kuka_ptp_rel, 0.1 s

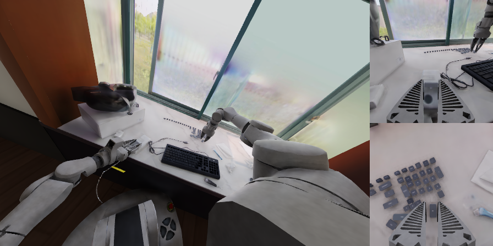R joints 1 -68 -62 -49 141 -43 -55, 489 -637 22, 11 -18 -98, -86 -50 -1, 31. L joints 55 22 25 -99 -8 13 -26, 524 -72 48, 58 -74 -35, -79 -62 0, 40. Base. Head -29 44. Camera 51 -3 653, 63 -51 -59, -40 -86 31

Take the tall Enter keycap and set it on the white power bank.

R: PTP_REL {A1 1.29, A2 -0.33, A3 -2.39, A4 -0.30, A5 0.75, A6 0.49, A7 0.46}
R: GRIP(32.4)
L: PTP_REL {A1 0.00, A2 0.03, A3 0.00, A4 -0.30, A5 0.00, A6 0.41, A7 -0.05}
L: GRIP(47.5)
